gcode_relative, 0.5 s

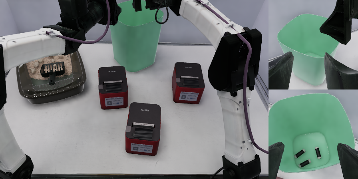R 575 -56 321, 87 38 -30, 40 -92 0, 88. L 483 63 344, 89 -45 7, -45 -89 0, 47. Camera -243 3 699, 69 -2 -72, -1 -100 2

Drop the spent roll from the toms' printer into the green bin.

T1 G91 G1 X-3.4 Y-2.2 Z1.5 A-0.3 B1.1 C0.0 S88.2
T2 G91 G1 X0.0 Y0.0 Z0.0 A0.0 B0.0 C0.0 S46.5
